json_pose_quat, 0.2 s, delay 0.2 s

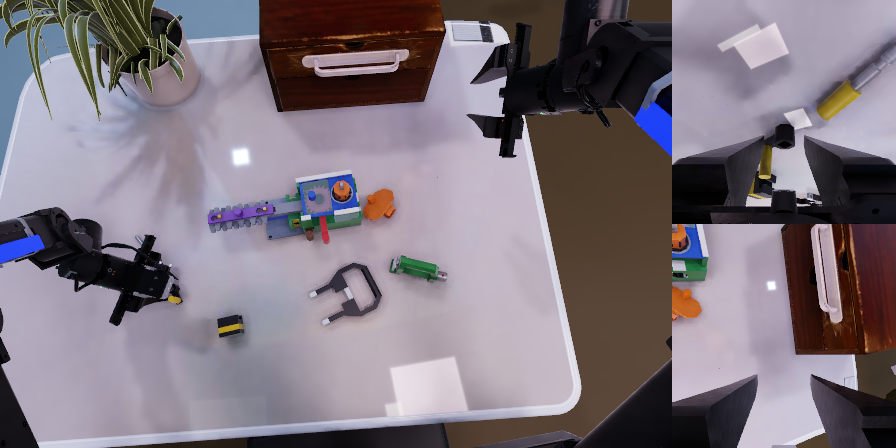R 526 -300 274, 53 28 -80, 85 -19 50, 46. L 361 297 20, -20 -46 -86, 92 -40 0, 40. Camera 206 -40 759, 30 -3 -95, -16 -99 -2
{"right": {"position": [0.526, -0.300, 0.274], "rotation": [0.076, 0.707, 0.631, 0.309], "gripper": 0.046}, "left": {"position": [0.361, 0.297, 0.020], "rotation": [0.144, 0.809, 0.527, -0.218], "gripper": 0.040}}

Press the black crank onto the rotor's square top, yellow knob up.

{"right": {"rotation": [0.076, 0.707, 0.631, 0.310]}, "left": {"position": [0.361, 0.297, 0.019], "rotation": [0.143, 0.807, 0.530, -0.219]}}
